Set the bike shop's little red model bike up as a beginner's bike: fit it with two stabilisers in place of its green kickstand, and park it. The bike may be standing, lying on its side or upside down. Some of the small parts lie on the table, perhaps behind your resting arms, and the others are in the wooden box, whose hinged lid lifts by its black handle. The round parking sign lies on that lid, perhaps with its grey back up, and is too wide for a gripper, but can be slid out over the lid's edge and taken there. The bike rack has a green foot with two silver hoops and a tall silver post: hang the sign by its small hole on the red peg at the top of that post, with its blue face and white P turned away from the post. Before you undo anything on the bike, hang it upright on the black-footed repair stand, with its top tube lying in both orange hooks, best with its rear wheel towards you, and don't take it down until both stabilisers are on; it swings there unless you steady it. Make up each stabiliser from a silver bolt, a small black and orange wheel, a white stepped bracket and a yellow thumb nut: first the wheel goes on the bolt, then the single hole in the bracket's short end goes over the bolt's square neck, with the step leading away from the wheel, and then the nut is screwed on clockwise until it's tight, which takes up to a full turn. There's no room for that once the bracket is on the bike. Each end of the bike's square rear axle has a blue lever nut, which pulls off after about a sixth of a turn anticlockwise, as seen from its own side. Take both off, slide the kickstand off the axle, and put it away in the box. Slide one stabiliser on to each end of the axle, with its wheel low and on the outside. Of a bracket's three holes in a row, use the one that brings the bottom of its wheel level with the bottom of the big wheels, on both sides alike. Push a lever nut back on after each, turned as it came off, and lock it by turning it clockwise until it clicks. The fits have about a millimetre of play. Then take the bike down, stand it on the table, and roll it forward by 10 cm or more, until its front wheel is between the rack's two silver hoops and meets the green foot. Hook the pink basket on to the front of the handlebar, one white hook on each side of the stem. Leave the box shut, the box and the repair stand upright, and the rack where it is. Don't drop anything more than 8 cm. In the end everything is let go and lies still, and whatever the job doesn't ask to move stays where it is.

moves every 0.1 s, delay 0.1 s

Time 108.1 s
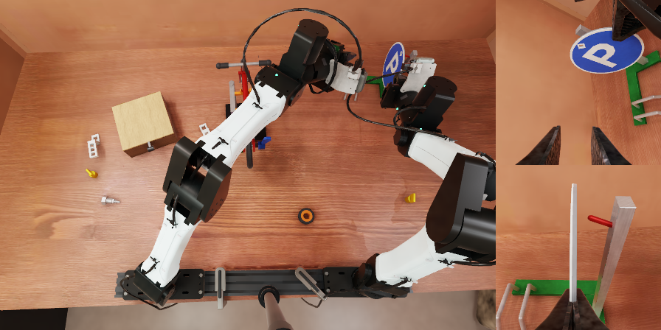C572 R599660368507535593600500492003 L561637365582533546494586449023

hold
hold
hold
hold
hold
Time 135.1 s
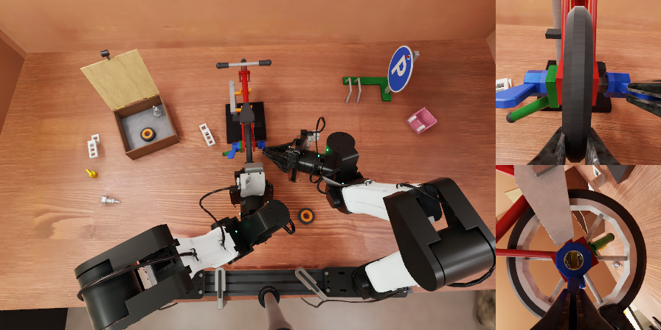C572 R509665317408520535500586450006 L500669310494527596600499506015

R521500502503501498495
R517499500503500499495
R512496498504499500495
R507495497505498500495
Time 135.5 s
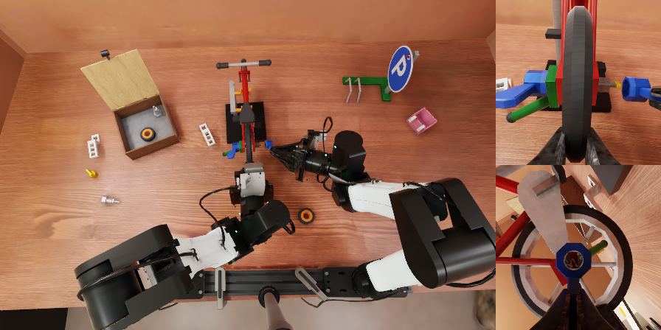C572 R514667318409522536499585448007 L500669310494527596600499506015

R505495497504499500495
R504494498504499499495
R504494499504499499495
R504493499505500500495
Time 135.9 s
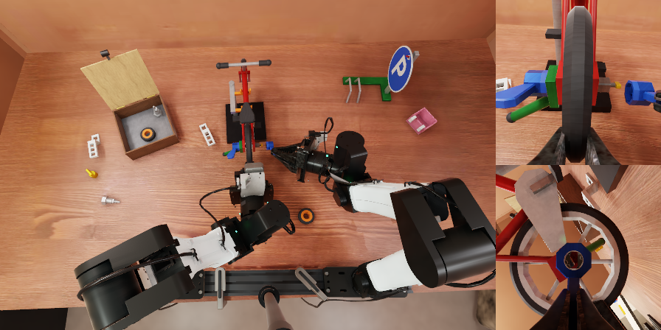C572 R514668317409522535500585447007 L500669310494527596600499506015

R504491501506500500495
R503492500505500500495
R502494500504500500495
R501497499
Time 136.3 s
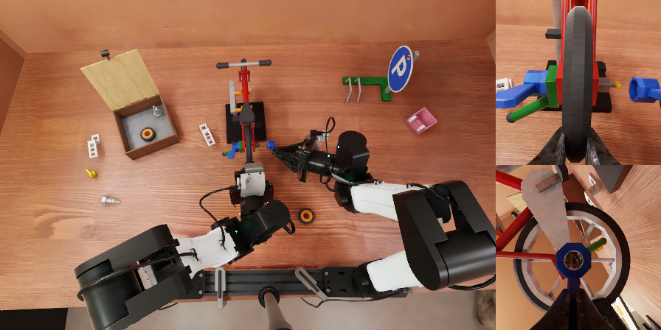C572 R515666317409520536500587451007 L499669310494527596600499507015

hold
hold
hold
hold
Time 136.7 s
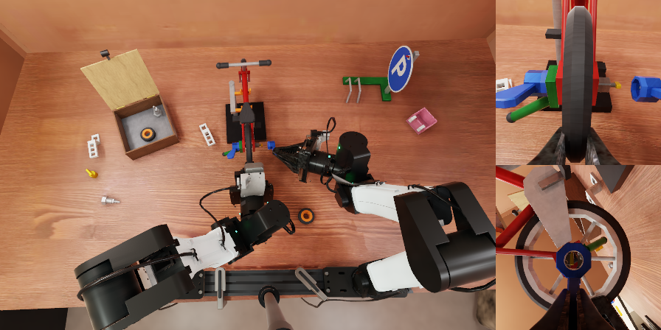C572 R515666317409520536500587451007 L499669310494527596600500507015

hold
hold
hold
R500506517510506487495 L500499500500500500535
R500512533520511474495 L500499500500500500535
